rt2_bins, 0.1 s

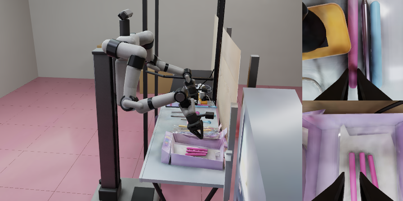R 478 -327 116, 46 -5 -89, -13 -99 -1, 21. L 480 416 15, 31 -3 -95, -8 -100 0, 11. Base. Camera 372 -1763 828, -10 93 -34, 99 11 0

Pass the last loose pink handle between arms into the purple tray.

0 127 128 131 127 124 128 197 127 125 130 126 129 129 239 128 128 128
